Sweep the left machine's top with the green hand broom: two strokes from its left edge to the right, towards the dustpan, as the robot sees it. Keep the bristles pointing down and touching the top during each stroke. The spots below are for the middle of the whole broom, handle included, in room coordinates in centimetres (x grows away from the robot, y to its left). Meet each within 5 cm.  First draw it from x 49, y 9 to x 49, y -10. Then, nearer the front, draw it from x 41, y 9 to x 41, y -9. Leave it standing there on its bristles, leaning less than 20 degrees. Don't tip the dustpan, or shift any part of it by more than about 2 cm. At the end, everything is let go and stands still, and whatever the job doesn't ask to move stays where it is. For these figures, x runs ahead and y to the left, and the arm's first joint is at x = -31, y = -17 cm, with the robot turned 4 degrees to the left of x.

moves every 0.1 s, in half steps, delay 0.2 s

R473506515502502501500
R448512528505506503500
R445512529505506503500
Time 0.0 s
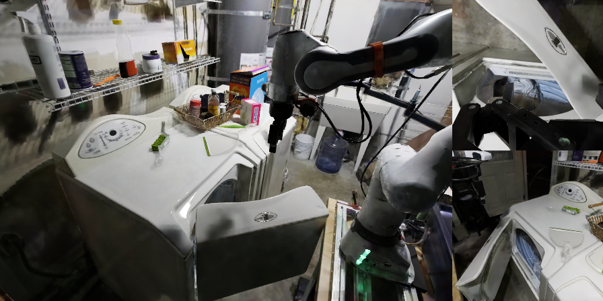C531 R548595415506600501459504409090e652511364

R430514539505508503500
R422514545508508502500
R411514553510510503500
R429510545508508502500
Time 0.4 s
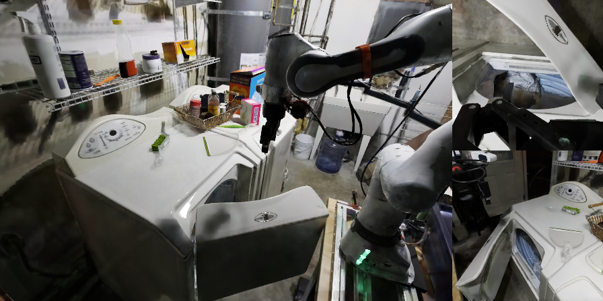C531 R540597418503600503457504410090e646509367

R426510546508510502500
R421510550510510503500
R411512556511510504500
R430510543508508502500
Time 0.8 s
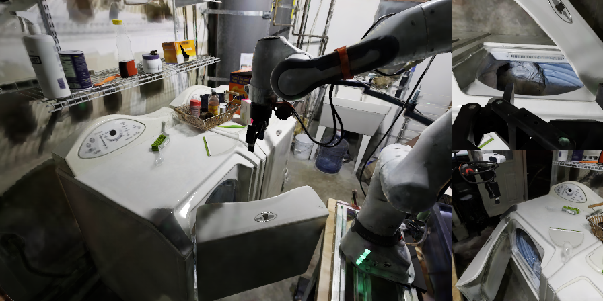C531 R531599423502600505454505411090e638507371

R426512546508510502500
R421512550510510503500
R411512556510512506500
R429510545507508504500
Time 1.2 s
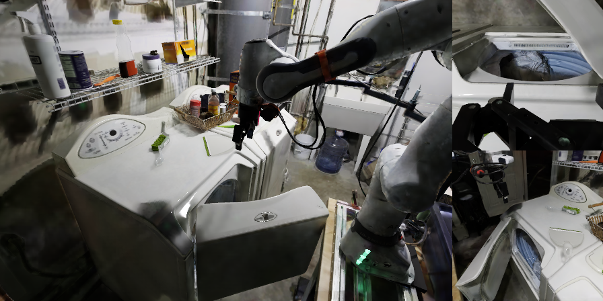C531 R520602429500600509450507414090e627506376

R426514546507510504500
R420514549509510505500
R410514555510512506500
R427510544510510503500
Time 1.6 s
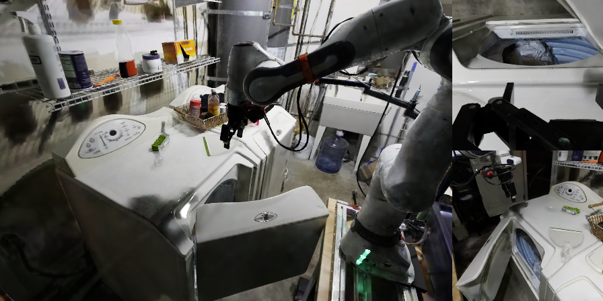C531 R510604435498599512446509416090e618507380

R424514545510510503500
R418514548509510505500
R409514552509512508500
R427512544509510505500
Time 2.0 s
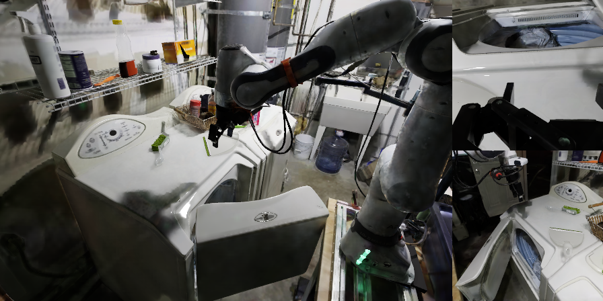C531 R500606440496599516442511419090e610509384

R424514545509510505500
R418514548510512506500
R407514551511512509500
R425512540508510507500
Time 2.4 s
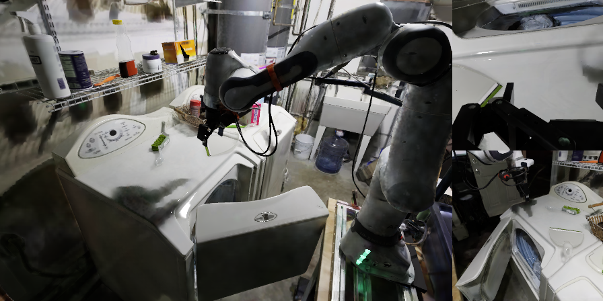C531 R491609446495598520438512422090e601512388

R420514540508510507500
R415514544509512508500
R405516550511512509500
R423512539510510506500
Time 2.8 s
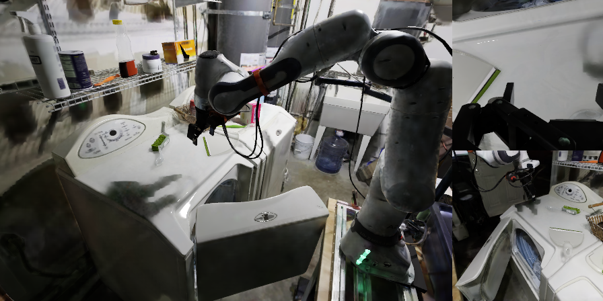C531 R481611452493597523434513426090e593516392

R419516542510510506500
R415516546512512507500
R406516553513514510500
R425512543511512509500
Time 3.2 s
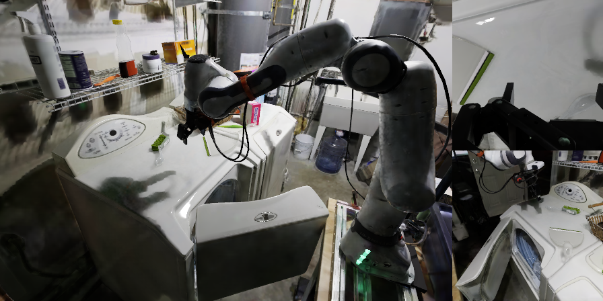C531 R472613456492596527430514430090e586521395

R422516545511512509500
R417516550514514508500
R405516555516516509500
R423514544514512508500
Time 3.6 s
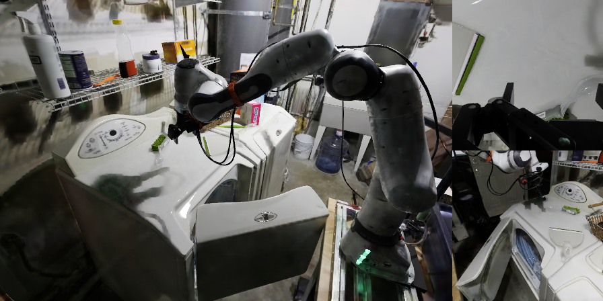C531 R461616462490594532425514435090e578529398

R422516545514514508500
R418516548516516509500
R414514551516518509500
R428512542515516506500
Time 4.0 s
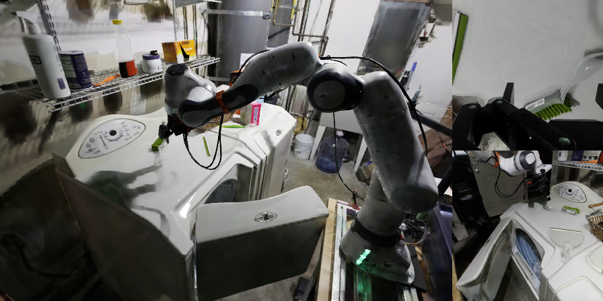C531 R451619467487592538421514441090e570538400

R436514540513516505500
R445510536513514505500
R451506534513514505500
R458504529512512502500
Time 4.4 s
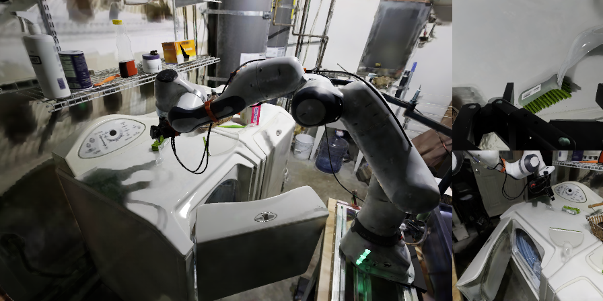C531 R442622472486589543416513447090e563548401

R463502525511512501500
R469502522511510501500
R473500519509510500500
R479500518509508500500
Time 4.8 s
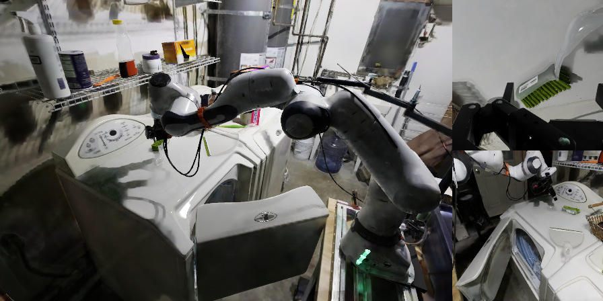C531 R436624475486587547414513451090e558556402

R479500518508508502500
R480500516508508502500
R486498513506506501500
R492496509505506498500
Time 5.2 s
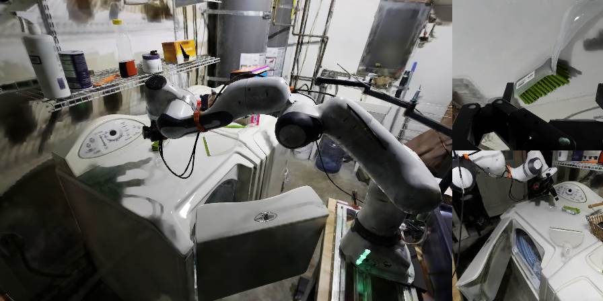C531 R433624477486586549412512453090e556563402

R497496505505504498500
R500494504504504497500
R501494503
R503494504
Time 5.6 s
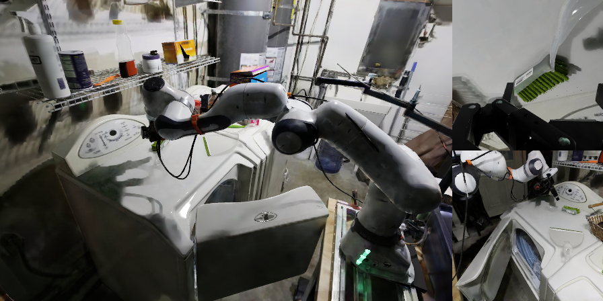C531 R432625478486585550412512454090e555567403

R501496503
hold
hold
hold
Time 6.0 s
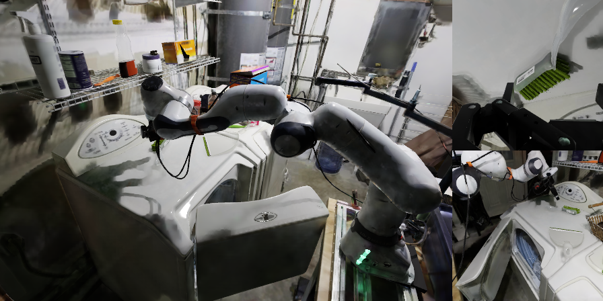C531 R432624478487585551411514456090e554569403

hold
hold
hold
hold
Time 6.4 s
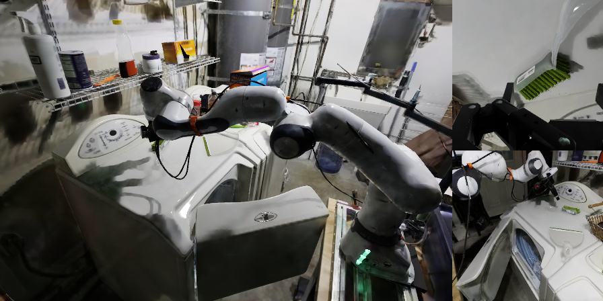C531 R432624478488585552411514456090e554570403

R501516503509502505460
R498530508516502509460
R497558510525504512460
R501570507525502512468
R505562503521502512478
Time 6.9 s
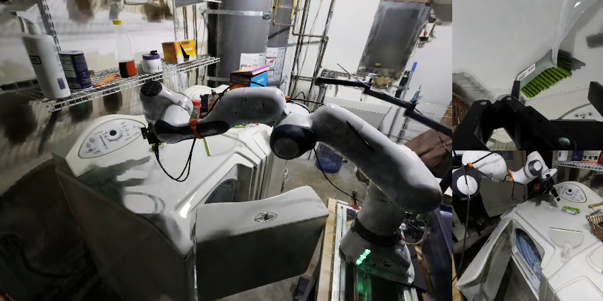C531 R431626480486581556410514458072e554570402

R508554502514500508488
R508542502508500507500
R505536503504498505500
R503532502504496505500
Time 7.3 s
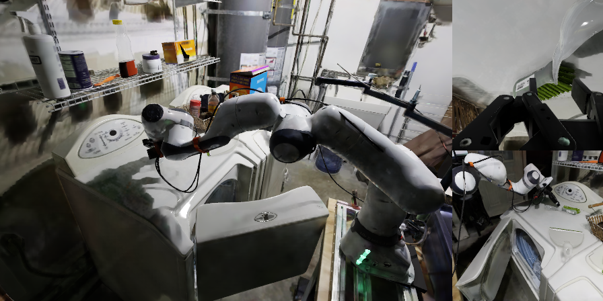C531 R431637481485573566409515462045e553570399

R500530500504496505500
R498528499
R497526496
R497526498
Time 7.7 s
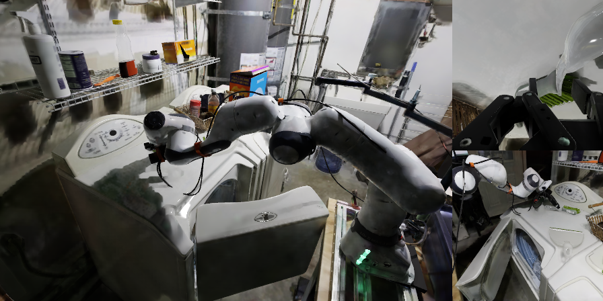C531 R431640482484572568408514463045e553570399

R497524498
R496522500
R496516500
R494512499
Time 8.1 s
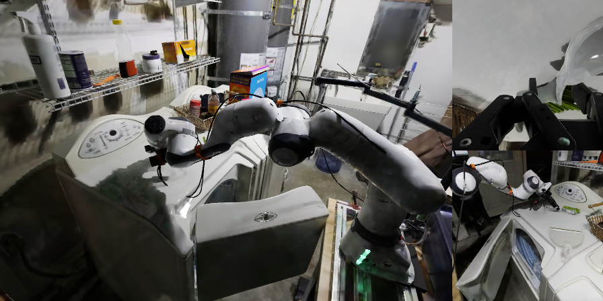C531 R432644482484572568408515463045e552571398

R494508499
R494506499
R494504499
R494504499
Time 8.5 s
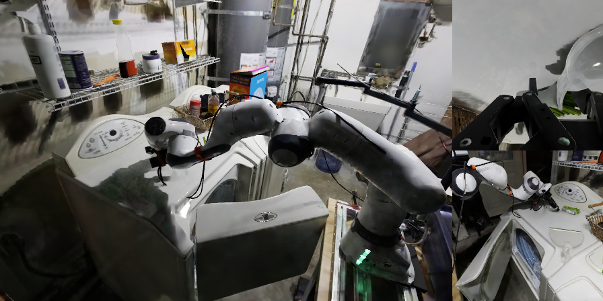C531 R432644482484572568408515463045e552572398

R497506498
R501506498
R503504499
hold
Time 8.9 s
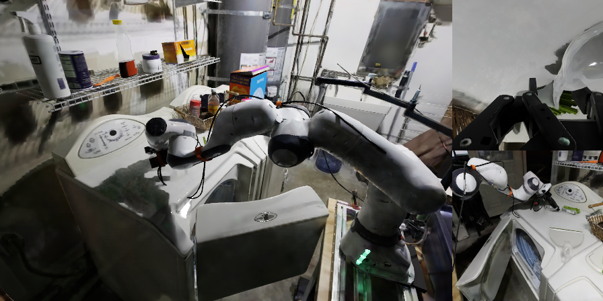C531 R431645482482571568409514462045e552572399

hold
R503496499
R503496499
R503496499
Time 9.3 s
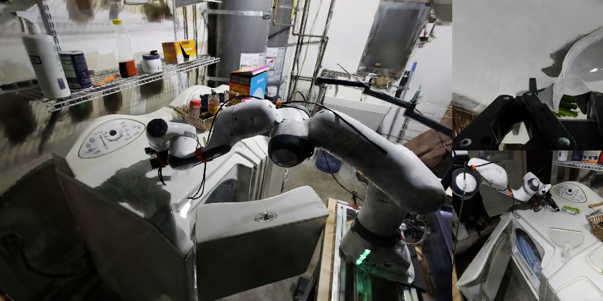C531 R431645482482571568409513461045e552572399

R503496499
R503496499
R503496499
hold
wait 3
